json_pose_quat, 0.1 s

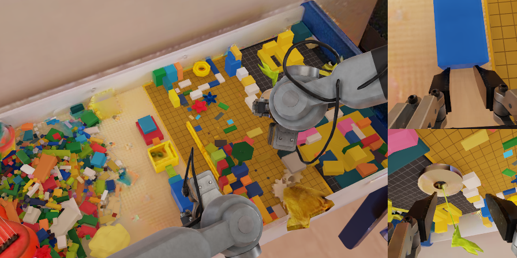R 550 -226 103, 53 -25 -81, 49 87 6, 57. L 429 29 16, 46 0 -89, 1 -100 0, 25. Camera 65 198 952, 50 -23 -83, -42 -91 0
{"right": {"position": [0.550, -0.226, 0.103], "rotation": [0.301, 0.252, 0.918, -0.052], "gripper": 0.057}, "left": {"position": [0.429, 0.029, 0.016], "rotation": [0.001, 0.971, 0.005, 0.239], "gripper": 0.025}}

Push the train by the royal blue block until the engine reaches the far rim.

{"right": {"position": [0.549, -0.226, 0.103], "gripper": 0.058}, "left": {"position": [0.456, 0.031, 0.018], "rotation": [-0.002, 0.970, 0.005, 0.243], "gripper": 0.024}}
